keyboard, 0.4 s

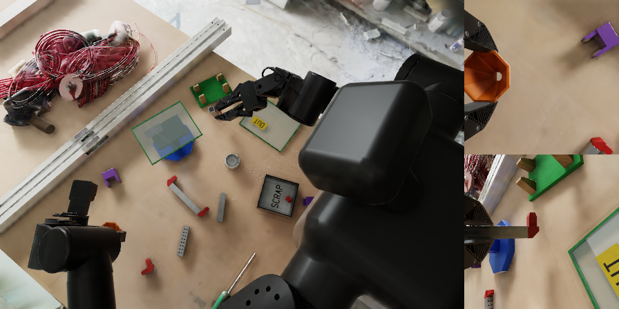R -41 860 381, -76 65 -11, 26 14 -96, 18. L -346 868 11, 3 100 4, 100 -3 -10, 64. Camera 964, 0 96 27, 100 0 0

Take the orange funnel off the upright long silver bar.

R> x18 L> a24 f15 s25 k2 q5 j1 x40
